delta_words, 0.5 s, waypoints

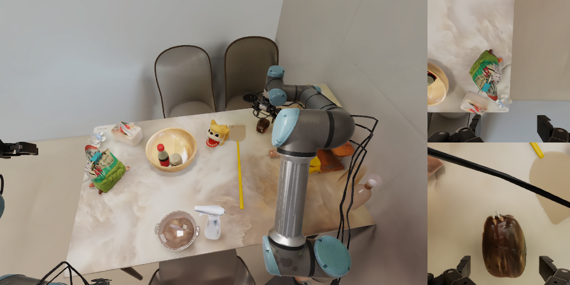R 288 944 924, 0 100 0, -83 0 56, 88. L -574 568 413, -8 85 52, -99 1 -16, 73. Camera 1020, 0 78 62, 100 0 0

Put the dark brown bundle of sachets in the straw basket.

R right 1 down 34 near 1 tipaway 0 close 41 L right 0 tipaway 0 close 1
